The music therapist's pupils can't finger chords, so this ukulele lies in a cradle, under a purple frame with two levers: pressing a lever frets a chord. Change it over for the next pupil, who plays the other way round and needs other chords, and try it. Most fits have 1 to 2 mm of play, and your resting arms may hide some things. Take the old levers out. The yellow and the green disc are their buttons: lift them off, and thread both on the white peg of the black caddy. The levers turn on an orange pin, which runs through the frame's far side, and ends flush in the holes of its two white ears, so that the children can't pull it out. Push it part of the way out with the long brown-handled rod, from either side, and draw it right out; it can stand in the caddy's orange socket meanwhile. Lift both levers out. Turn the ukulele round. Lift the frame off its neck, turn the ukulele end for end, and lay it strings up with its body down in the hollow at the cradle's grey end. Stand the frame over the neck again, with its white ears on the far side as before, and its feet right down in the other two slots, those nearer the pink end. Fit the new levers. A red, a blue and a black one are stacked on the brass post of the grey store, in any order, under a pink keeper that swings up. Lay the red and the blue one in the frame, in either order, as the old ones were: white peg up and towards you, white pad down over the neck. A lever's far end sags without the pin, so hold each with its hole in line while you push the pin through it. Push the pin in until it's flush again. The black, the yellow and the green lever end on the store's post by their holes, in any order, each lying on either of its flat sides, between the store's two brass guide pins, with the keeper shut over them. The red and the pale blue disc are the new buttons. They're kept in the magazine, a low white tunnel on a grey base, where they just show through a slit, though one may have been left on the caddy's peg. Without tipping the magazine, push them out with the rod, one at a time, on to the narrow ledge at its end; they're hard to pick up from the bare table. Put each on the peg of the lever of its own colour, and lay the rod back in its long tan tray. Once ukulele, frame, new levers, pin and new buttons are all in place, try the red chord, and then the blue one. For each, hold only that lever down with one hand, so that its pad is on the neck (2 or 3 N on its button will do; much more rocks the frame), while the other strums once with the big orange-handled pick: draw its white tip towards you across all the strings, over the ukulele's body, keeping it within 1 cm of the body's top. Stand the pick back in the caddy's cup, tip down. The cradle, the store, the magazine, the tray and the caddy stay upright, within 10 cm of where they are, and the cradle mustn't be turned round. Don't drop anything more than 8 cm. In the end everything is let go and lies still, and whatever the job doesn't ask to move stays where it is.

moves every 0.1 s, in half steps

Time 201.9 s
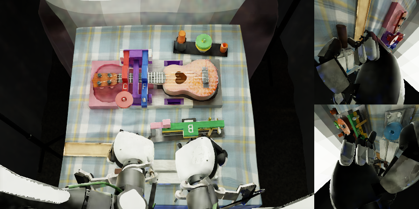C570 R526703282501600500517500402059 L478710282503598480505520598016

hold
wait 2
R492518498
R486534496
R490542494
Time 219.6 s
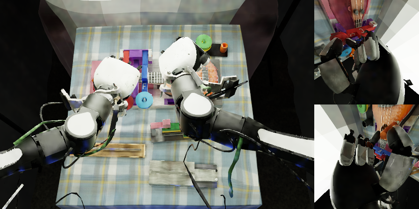C570 R518687334501600503525502403018 L475697325525597495528498596008

hold
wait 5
R503478501504500500490 L498482497496500500500
R504456502507500500490 L498462497
R504462530 L517454497
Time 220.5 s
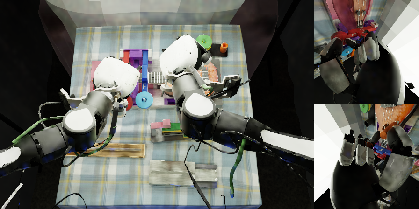C570 R519683335502600505525505403018 L475696324523597490527503596008

R502478559 L533452504503498498500
R503494577 L553466504
R502498582 L575478502
R494506569 L566498498502504496500
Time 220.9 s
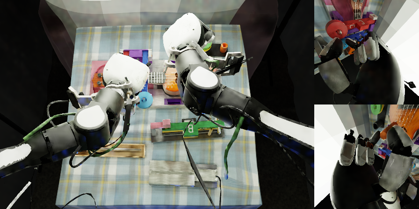C570 R521682347502600506524505403018 L482692323523597491526503597008

R492508558 L547510500502504496500
R493516532 L521514504
R494522513 L503516505
R496526500 L499512505
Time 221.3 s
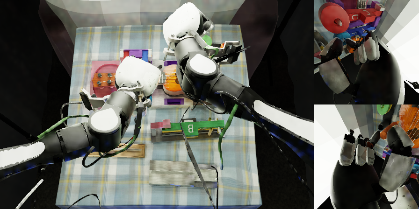C570 R521684353501600506524506403018 L487695324525596491527502596008

R495528499 L499508505
R496516500 L498508504
R497506499 L498506504
L496504505
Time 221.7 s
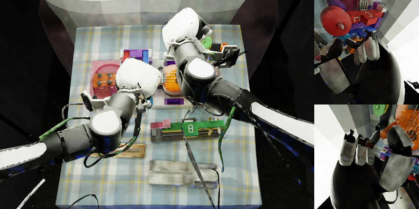C570 R521687353502600506524505403018 L487697324526596492528501596008

R496500500 L496502505
L493500504
L493500504
L493500504
L493500504
